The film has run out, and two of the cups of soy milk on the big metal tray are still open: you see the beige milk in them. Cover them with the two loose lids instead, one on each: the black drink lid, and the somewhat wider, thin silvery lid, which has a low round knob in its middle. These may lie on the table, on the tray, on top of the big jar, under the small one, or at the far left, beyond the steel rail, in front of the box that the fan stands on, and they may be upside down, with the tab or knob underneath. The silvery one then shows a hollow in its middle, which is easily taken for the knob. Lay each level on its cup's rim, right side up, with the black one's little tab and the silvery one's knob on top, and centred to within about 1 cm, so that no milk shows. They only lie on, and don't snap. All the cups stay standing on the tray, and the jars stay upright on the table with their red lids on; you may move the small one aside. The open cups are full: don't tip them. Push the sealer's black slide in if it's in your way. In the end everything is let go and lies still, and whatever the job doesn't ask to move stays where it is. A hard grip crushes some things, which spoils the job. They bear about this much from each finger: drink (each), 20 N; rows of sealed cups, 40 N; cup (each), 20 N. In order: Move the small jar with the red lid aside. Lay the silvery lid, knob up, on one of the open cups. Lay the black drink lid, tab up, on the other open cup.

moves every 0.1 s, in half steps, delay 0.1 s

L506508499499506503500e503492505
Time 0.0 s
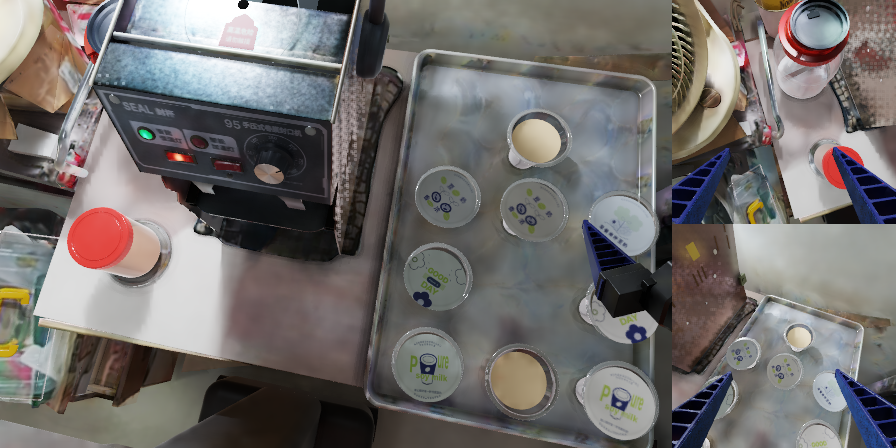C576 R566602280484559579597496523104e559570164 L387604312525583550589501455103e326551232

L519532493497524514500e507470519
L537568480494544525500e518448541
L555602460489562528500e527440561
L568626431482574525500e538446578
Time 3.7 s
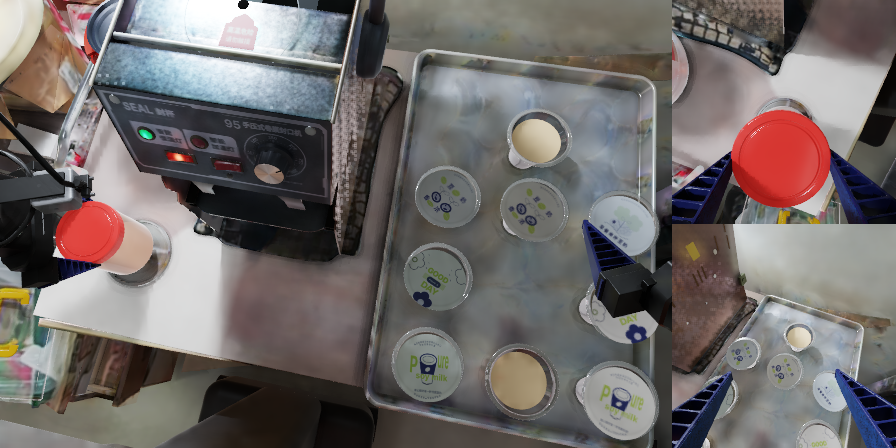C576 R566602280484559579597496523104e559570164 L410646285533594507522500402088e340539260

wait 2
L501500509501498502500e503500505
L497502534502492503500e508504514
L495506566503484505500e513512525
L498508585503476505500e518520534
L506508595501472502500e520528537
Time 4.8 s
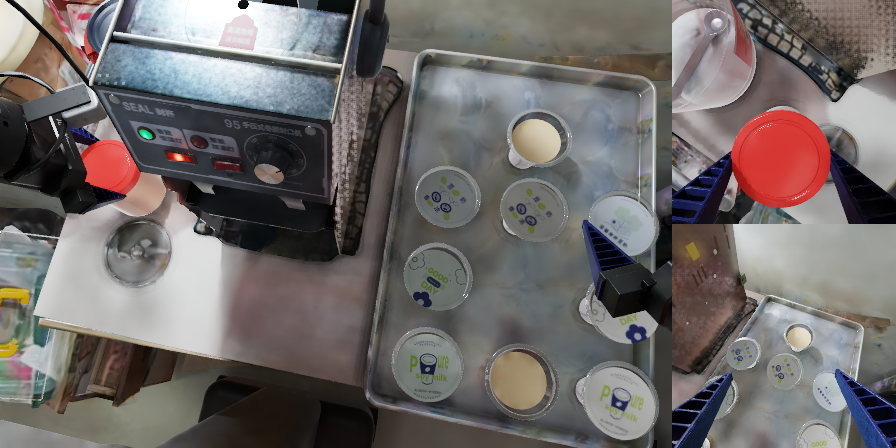C576 R566602280484559579597496523104e559570164 L413648312529594517550501413088e346547270

L502502515499494498500e503510505
L500500504
hold
hold
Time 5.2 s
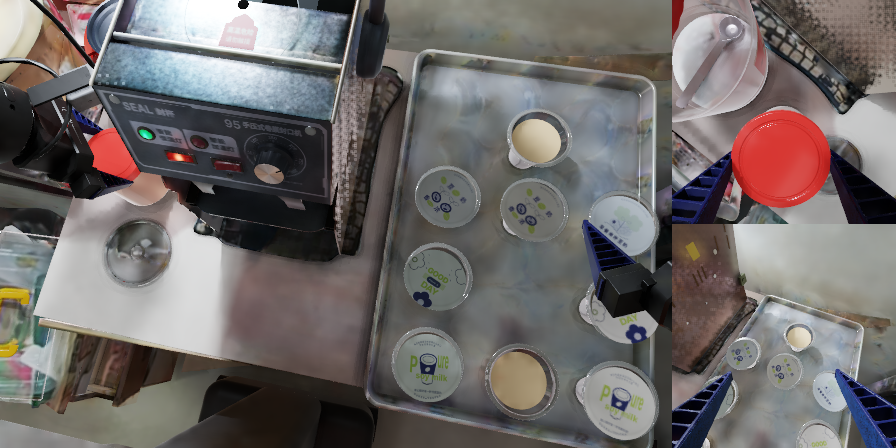C576 R566602280484559579597496523104e559570164 L413648314529594518552500414088e346549271

hold
R500500500500500500460 L498506501
R500500500500500500460 L500508500
R500500500500500500460 L500508500
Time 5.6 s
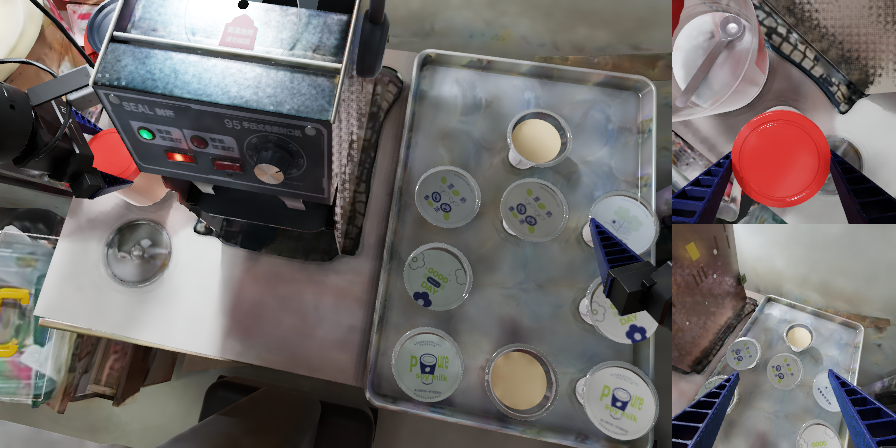C576 R566602280484559579597496523080e559570164 L413648314529594518552500415088e346549271

R500500500500500500475 L500508500
R500500500500500500487 L500506500
L500508500
L501508502
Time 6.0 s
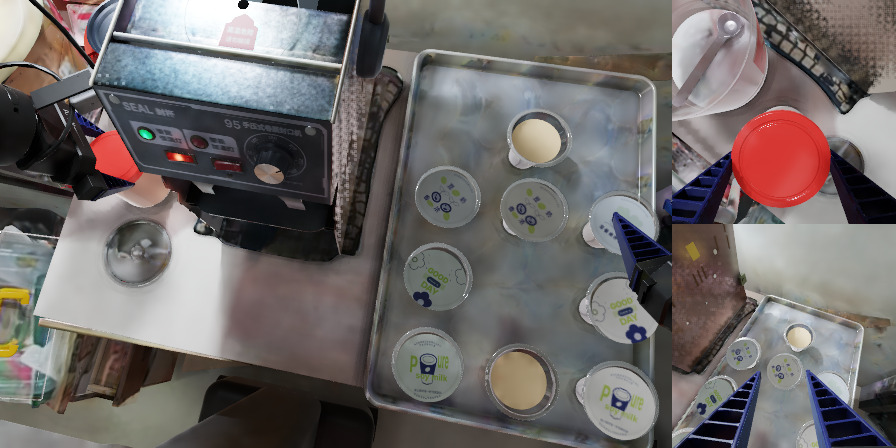C576 R566602280484559579597496523046e559570164 L413650314529594518552500415088e346549272

L500508500
L500508500
L500508500
L500508500
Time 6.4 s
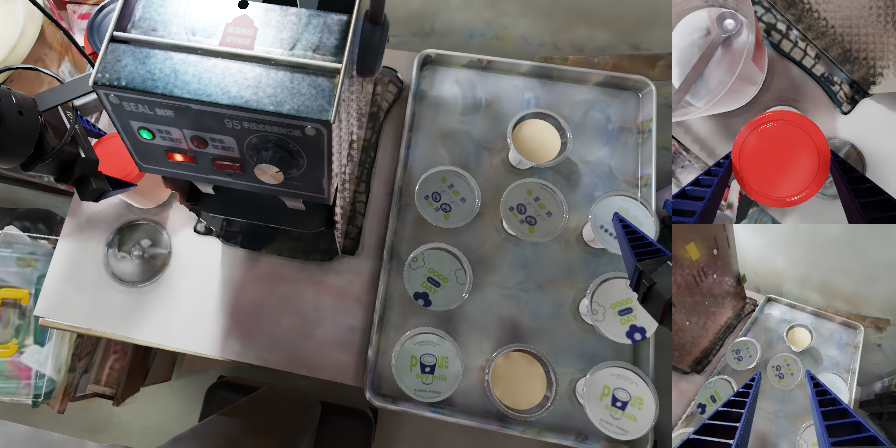C576 R566602280484559579597496523046e559570164 L413651314529594518552500415088e347550272

L501508502
L500508500
L498508501
L500506500
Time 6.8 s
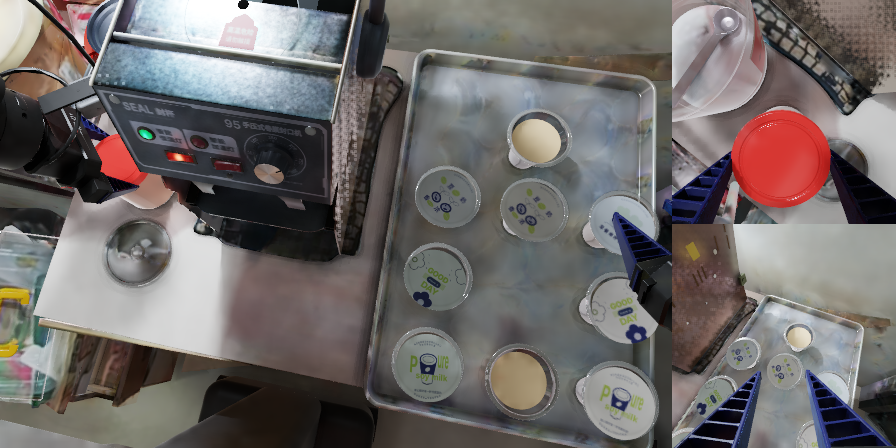C576 R566602280484559579597496523046e559570164 L413652314529594518552500415088e347551273

L500506500
L501508502
L500508500
L500508500
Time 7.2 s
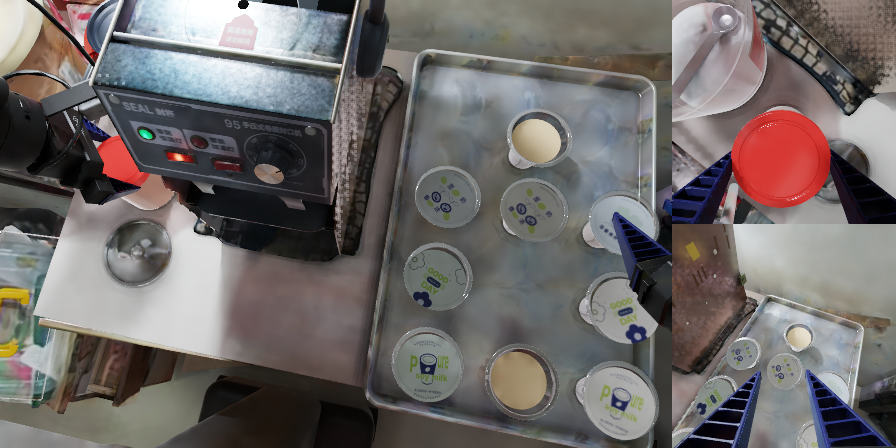C576 R566602280484559579597496523046e559570164 L413654314529594518552500415088e347551273

L500500500
L500500500
hold
hold
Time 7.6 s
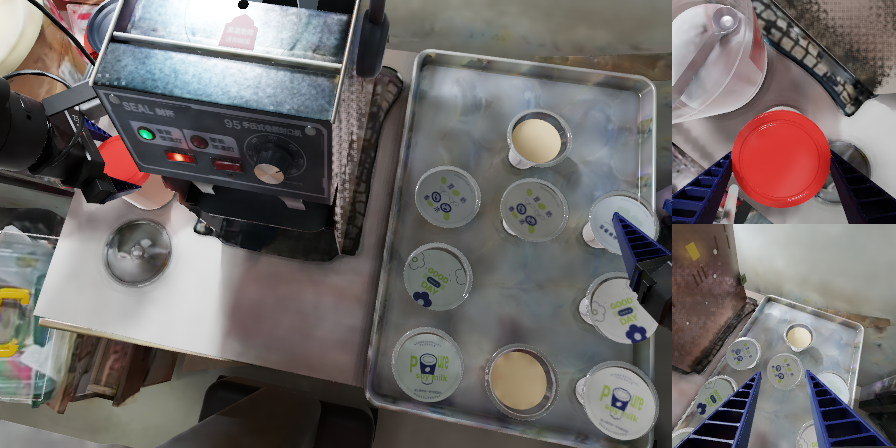C576 R566602280484559579597496523046e559570164 L413654314530594518552500415088e347551273

L500500500500500500516
L500500500500500500516
L500500500500500500511
hold
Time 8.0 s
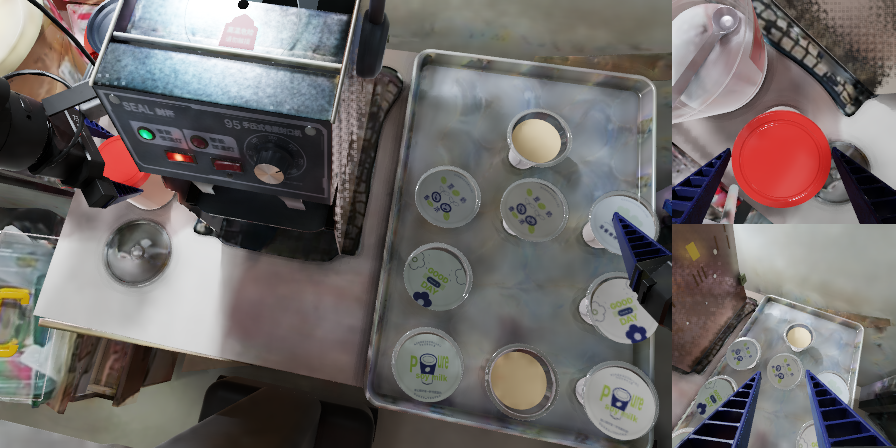C576 R566602280484559579597496523046e559570164 L413654314530594518552500415102e347551273

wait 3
L497488499
L497476499
L498470501
L500470500
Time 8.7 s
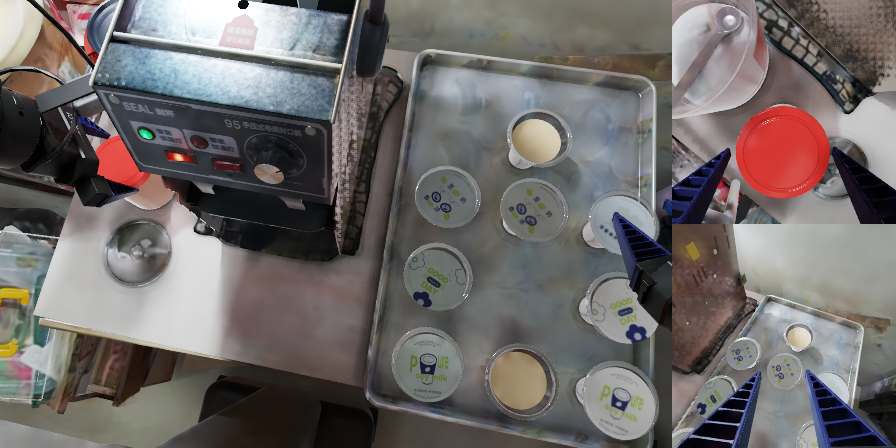C576 R566602280484559579597496523046e559570164 L412651314529594518553500415103e347550272

L497468499
L499468498
L500468500
L500468500
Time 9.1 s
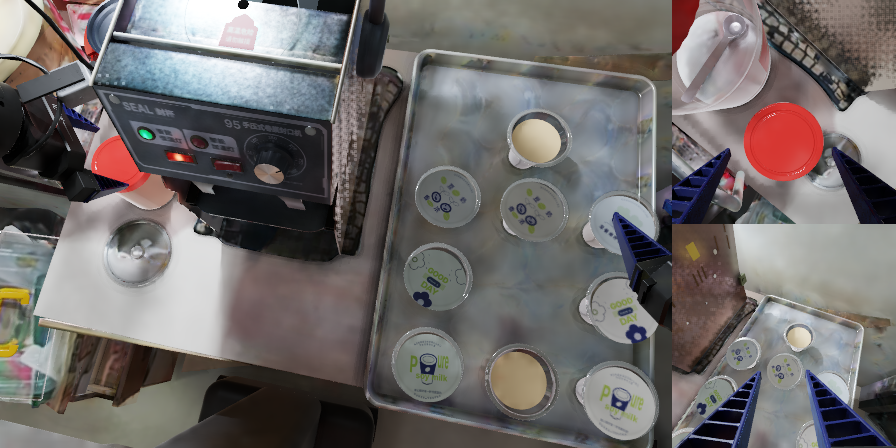C576 R566602280484559579597496523046e559570164 L411645314529594518553500415103e345547270

L498478501
L499480498
L499474498
L498468501
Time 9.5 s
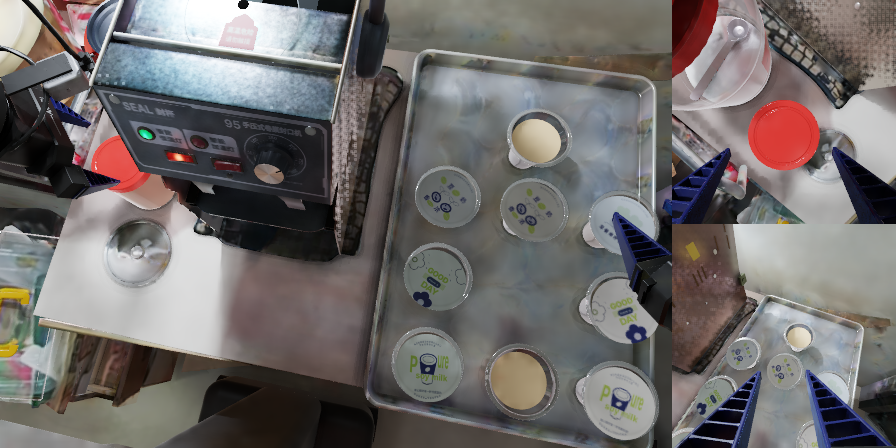C576 R566602280484559579597496523046e559570164 L411641314529594518553500415103e344546268

L498468501
L497470499
L499470498
L497470499
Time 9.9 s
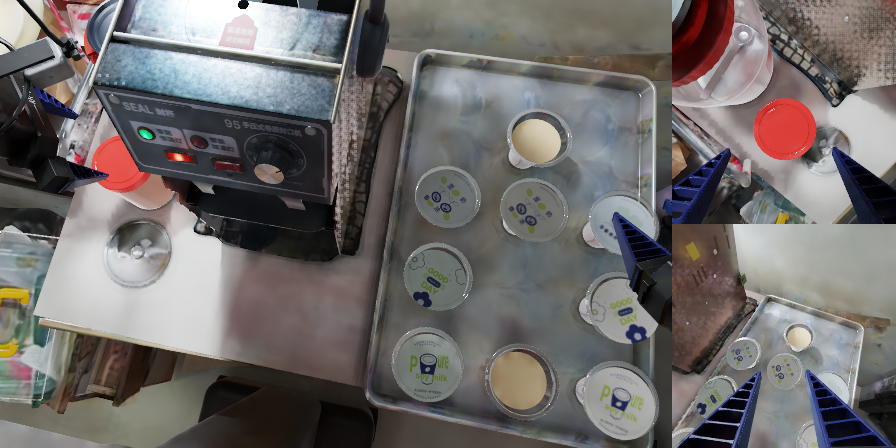C576 R566602280484559579597496523046e559570164 L410635314529594518553500415103e343543266

L498470501
L498478501
L500480500
L499478498
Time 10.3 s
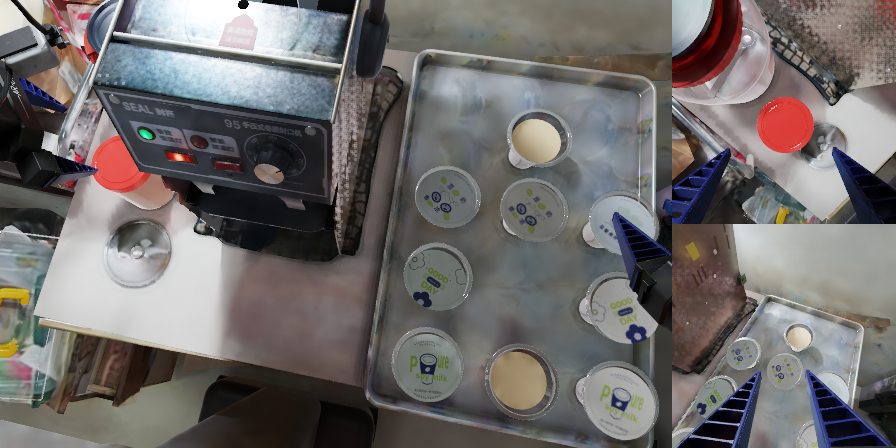C576 R566602280484559579597496523046e559570164 L409630314529594518552500415103e342542264

L500476500
L498480501
L498482501
L498482501
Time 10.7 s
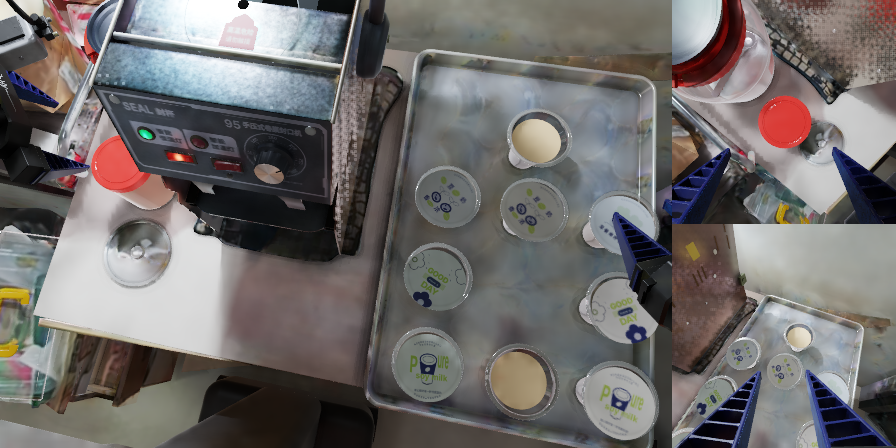C576 R566602280484559579597496523046e559570164 L409626313529594517552500415103e342541263

L498484501
L498486501
L498486501
L499486503
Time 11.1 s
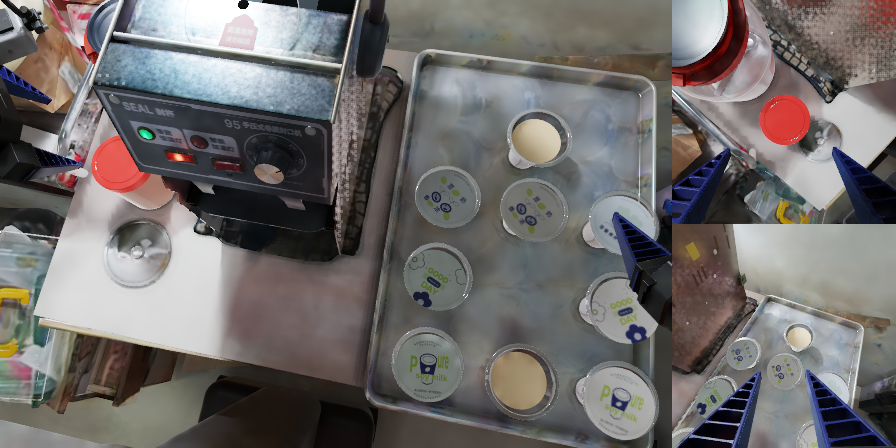C576 R566602280484559579597496523046e559570164 L409623313529594517552500415103e341540262

L499488503
L498490501
L498490501
L500490500
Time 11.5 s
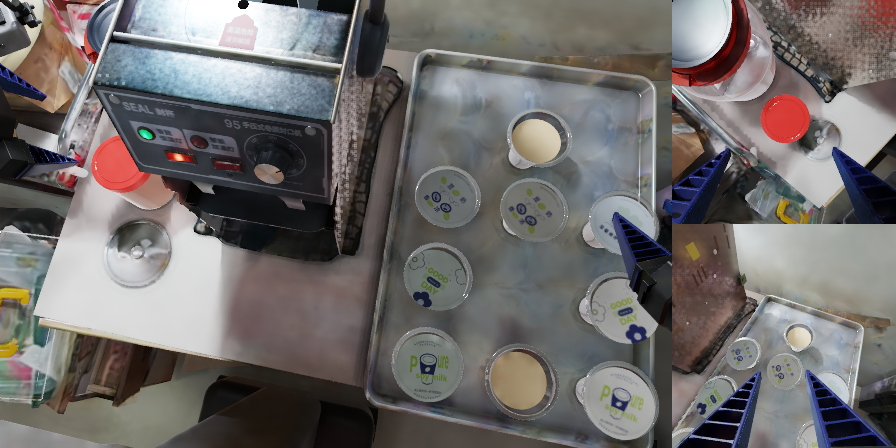C576 R566602280484559579597496523046e559570164 L408621313529594518552500415103e341540262

L501490502
L499490503
L498490501
L498490501
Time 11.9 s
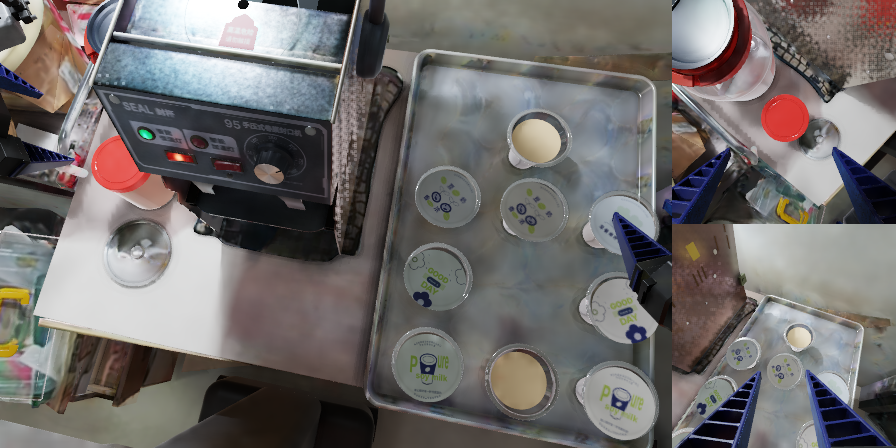C576 R566602280484559579597496523046e559570164 L408620313529594518552500415103e341539261

L500490500
L500490500
L499492503
L499494503
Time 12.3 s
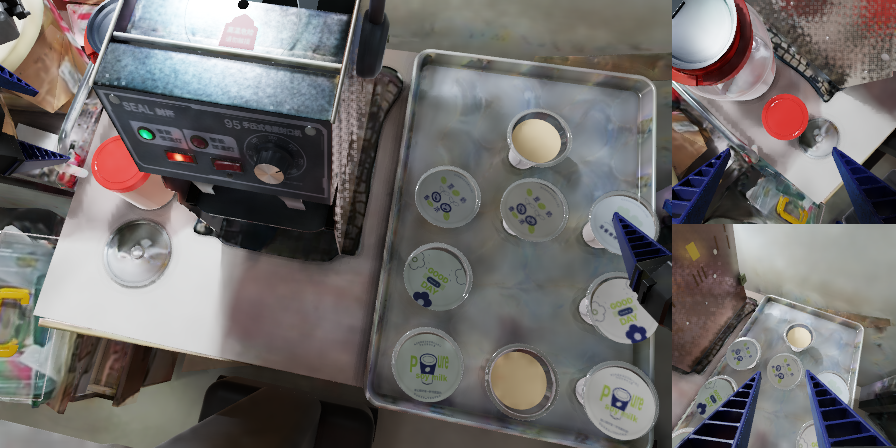C576 R566602280484559579597496523046e559570164 L408618313529594518552500415103e341539261

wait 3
R497506499e500502500
R492522498497498502500e498508501
R479544496494496506500e497518499
R465564493494496509500e495526499
